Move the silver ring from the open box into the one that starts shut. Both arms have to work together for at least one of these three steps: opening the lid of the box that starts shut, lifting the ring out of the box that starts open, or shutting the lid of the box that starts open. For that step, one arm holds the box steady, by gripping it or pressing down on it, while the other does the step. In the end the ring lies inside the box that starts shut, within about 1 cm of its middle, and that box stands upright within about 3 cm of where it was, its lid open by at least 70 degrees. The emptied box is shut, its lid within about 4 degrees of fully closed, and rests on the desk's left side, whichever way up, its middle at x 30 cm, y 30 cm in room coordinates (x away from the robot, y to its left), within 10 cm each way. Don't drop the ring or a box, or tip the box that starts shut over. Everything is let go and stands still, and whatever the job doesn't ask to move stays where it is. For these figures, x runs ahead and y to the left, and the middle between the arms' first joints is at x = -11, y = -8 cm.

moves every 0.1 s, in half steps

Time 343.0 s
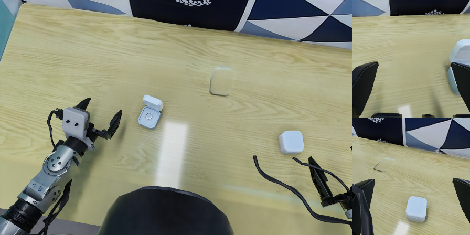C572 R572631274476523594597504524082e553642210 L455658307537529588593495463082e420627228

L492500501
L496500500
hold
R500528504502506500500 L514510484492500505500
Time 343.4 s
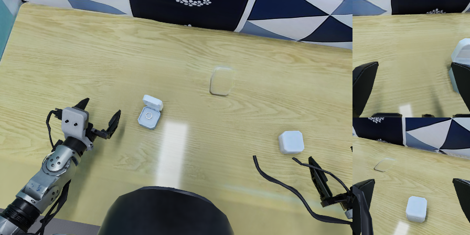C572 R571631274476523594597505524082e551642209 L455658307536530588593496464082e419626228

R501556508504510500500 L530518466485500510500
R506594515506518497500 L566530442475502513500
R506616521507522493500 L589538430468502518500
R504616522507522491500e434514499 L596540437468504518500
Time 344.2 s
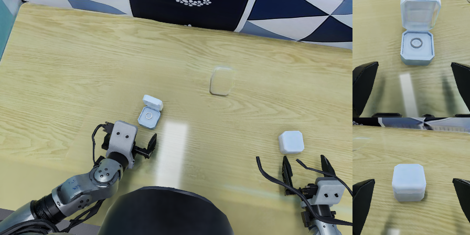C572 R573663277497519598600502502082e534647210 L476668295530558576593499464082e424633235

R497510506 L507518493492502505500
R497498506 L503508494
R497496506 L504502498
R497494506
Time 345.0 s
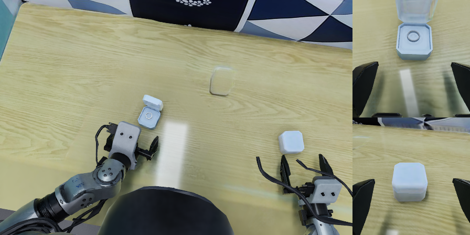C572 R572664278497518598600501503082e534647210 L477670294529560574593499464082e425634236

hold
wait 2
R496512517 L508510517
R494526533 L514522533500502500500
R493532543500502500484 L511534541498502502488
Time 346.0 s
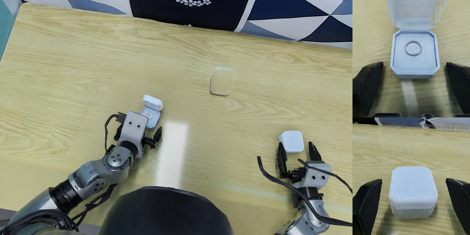C572 R571669287498517598600502501067e536647216 L480676302530560574593500462069e430638241

R499504506 L501502506500500500494
hold
hold
hold
hold
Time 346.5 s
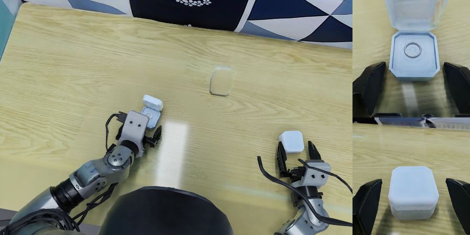C572 R571669287498518598600502502067e536647217 L480676302531560574592500462065e430638241

R498500502500500498473 L498500502500500500475
R498500500500500500473 L498500502500500500475
R500498500500500500486 L498500502500500500486
R500498500500500500492 L498500500500498500492
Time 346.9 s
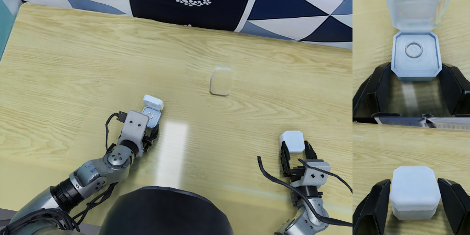C572 R571669287498518598600501502049e536647217 L480676302531560574592500462049e431638241

R498496500488496499492 L500498500500490500492
R498494502476492499492 L502496500500484500492
R498492504457486497490 L508494497500464500490
R498492504447482496490 L509492495500446500490
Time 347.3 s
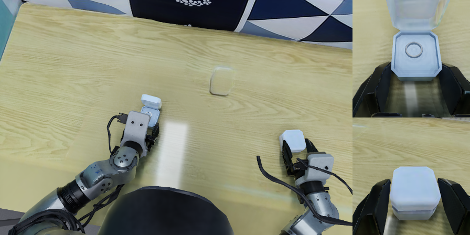C572 R571667288493534594600500507049e539647217 L481676303519560578597500477049e435642241

R496490504443480494490 L513494492500436498490
R494494505441482495490 L507496493500434502490
R492498503439482493490 L504500496500432504490
R492502503439484493490 L503502494500432504490
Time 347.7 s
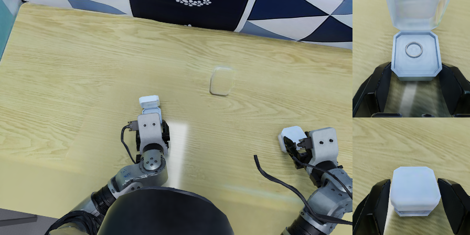C572 R571664290484560578598500520049e549644223 L483675302491561579599499512049e449649240

R492504501440484489490 L503504494500440504490
R492506501440484489490 L503502494503448506490
R492508501440484485490 L502502496503466506490e561502487
R494510501440486483490e546426565 L504502496502482504490e544502481
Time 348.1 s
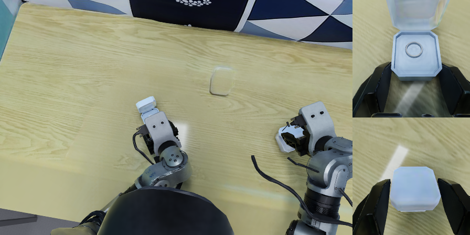C572 R568662293483586548594500534049e560633235 L484676302464561571589501545049e463651239

R494512499441486478490e532424567 L500498498502494502490
R489514495441486480490
R488516497443486478490 L508498497502502500528
R498512496445486474490 L510498497502504500528e511500489
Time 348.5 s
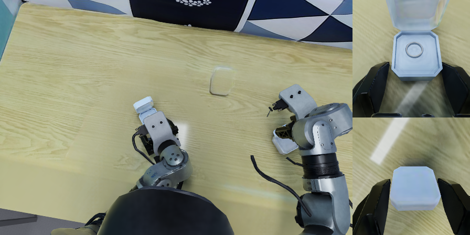C572 R565663294491598515589501546049e561622248 L483676302462560570588501547065e465651238

R509506495464492480490e475460549 L510498497502504500519e505500493
R509506491472496485490 L513486487
R506504495485500494490e488484517 L511484489e496500502
R504502498483500492490 L518478480
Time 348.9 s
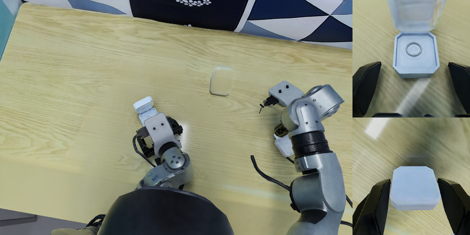C572 R565664294500600499586501551049e557616255 L484674300462559571589501546075e465651237

R502502498489500495522 L515480476500508498500
R506500497494502497522 L515476474502514498500
R504496500500502500515 L503478475504542498500
R502494504 L493476477508568495500
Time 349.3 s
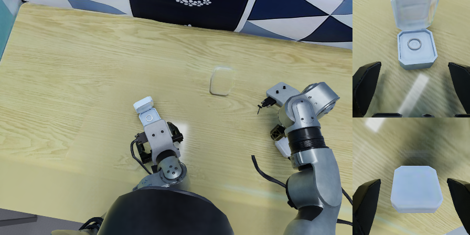C572 R565665293502600494586502551069e555616257 L484671297468558575592501538075e461651235

R506482497519502512500e547490467 L486476481511586493500e363476459
R513470488537504522500e579494431 L490476485511590487500e359450464
R505466477554500532500 L483482492511588487500
R492462483563496541500 L478484498513588487500
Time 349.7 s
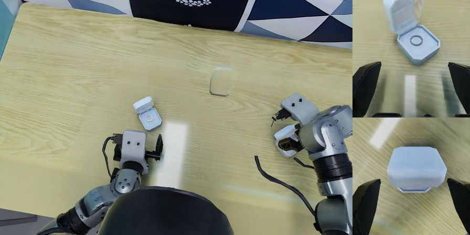C572 R569664287489599511587504550070e567617243 L478670293519554582598499478075e433642229

R499452494564498535500 L476488505514586484500
R505444508562500529500 L469492512515584486500
R508452515542500515500 L466498518517582490500
R510462519525502505500e510492481 L462506522517582492500
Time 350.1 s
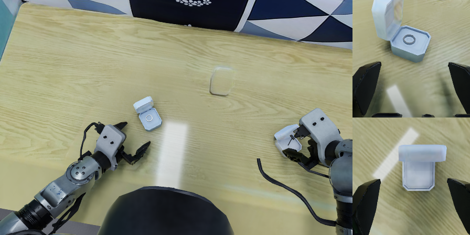C572 R569660285475590536586503551070e572622228 L474670293563545563573494431075e421629231

R508476517512502501500e508486497 L470512521516572496500
R507486507506502501500 L472518519512560499500
R503490506 L481518506504534502500
R509490505 L482514500500512502500
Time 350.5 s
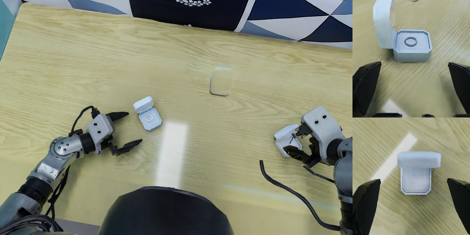C572 R569658286474588539586503552070e572620228 L471672297582539542547498412075e424632238

R508492503 L488504497
R506496501 L492498503
R502498502 L492500503
L490500503
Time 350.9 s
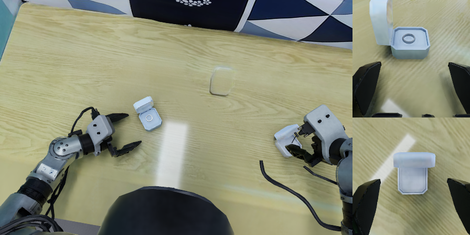C572 R570657286475588540586502551070e572620228 L471672296582540541546498411075e424632238

L492498503
L494496505
L498498502
hold
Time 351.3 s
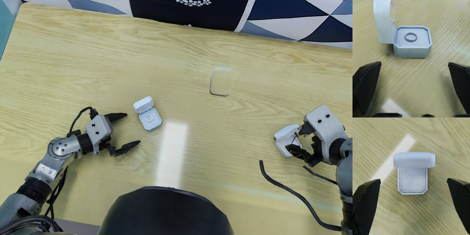C572 R570658286475588540586502551070e572620228 L470672296582540542547498412075e424632238

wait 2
R477482496517498510500 L515508510
R455464495535496522500 L530518519
R402452507550492531460 L541526522500500500496
R368446523556488532460 L538532518
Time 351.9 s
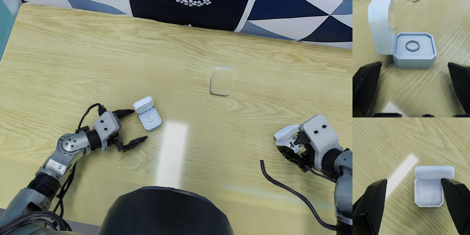C572 R559654286462575555585504553046e569627221 L476674300582538543547499412073e427635241

R348458525549488527471 L527524511
R348472523541488522491 L517518506
R343488520528486515500 L508510501498500502493
R341500518517484510500 L506506501498500502493
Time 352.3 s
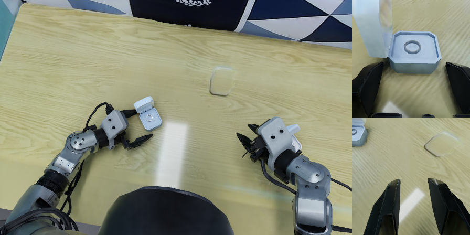C572 R532650290448554567581504559028e557639222 L478677301581539543547499412068e429637242

R341510520508484501500 L504502500498500502475
R339516520502484498500 L506500499498500500478
R339528518491484489500 L506498499500502500488
R341540516482484482500 L504500500500502500492
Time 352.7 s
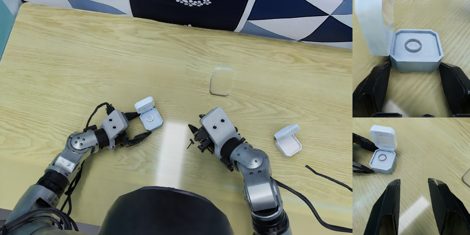C572 R508651295444552564576503565028e546643232 L478677301581540543547498412053e429637242

R363552513475486475500 L504500500500502500492
R385560511473488473500 L502500502500500500492
R424560508475490471500
R449556508475492471500
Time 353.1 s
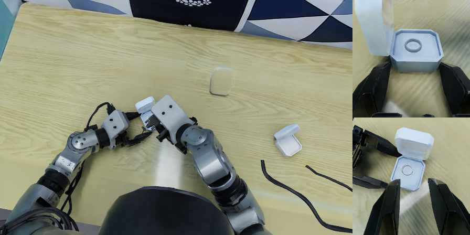C572 R487661299449570550572503569028e531639246 L479677301581540542547498412053e429637243

R474536501484494480500
R483516496493496491500
R489502495
R485494496
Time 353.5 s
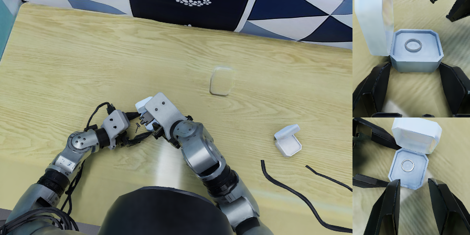C572 R487665300454576545573503569028e528637249 L478677301581540542547498412053e429637243

R485494496502494500500
R485494496504494500500
R488494497
R492494501
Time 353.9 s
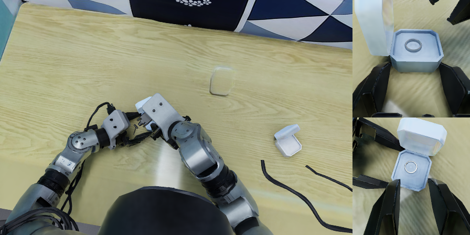C572 R485664299454576545571502570028e528637249 L479677301581540542547498412053e429637243

R496496500
R496496500
hold
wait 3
R487518512
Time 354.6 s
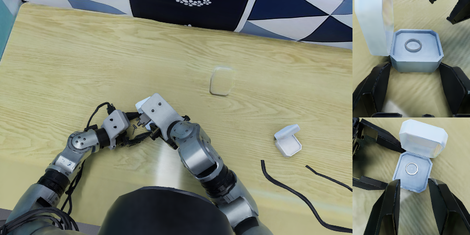C572 R485664299453576546571501571028e527636249 L479677301581540542547498412053e429637243

R473536525
R477546525
R490546519
R499532510
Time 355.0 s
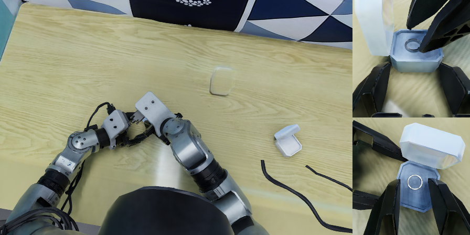C572 R481670303453576546570501571028e524636249 L479677301581540542547498412053e429637243

R500522504
R502514500
R502508498
R502506498498500500482
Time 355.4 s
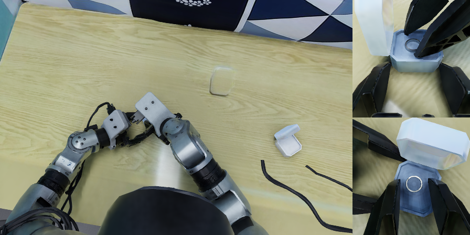C572 R481672303453575546570501571024e524636249 L479677301581540542547498412053e429637243

R502506498498500500482
R502506498498500500491
R502506498498502500494
R502504496498502500493
